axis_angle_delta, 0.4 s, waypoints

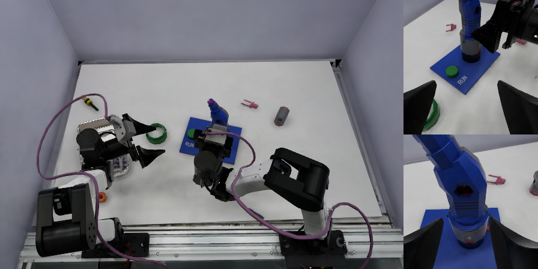R 323 -13 142, 97 -26 -2, -26 -97 -3, 65. L 284 179 172, 39 -92 0, -92 -39 1, 86. Camera -155 47 969, 50 -1 -87, -1 -100 1

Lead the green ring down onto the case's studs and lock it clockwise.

right position: -0.8 -0.1 0.4; rotation: -0.36 0.21 0.91 0.8; gripper: 6.5
left gripper: 8.6
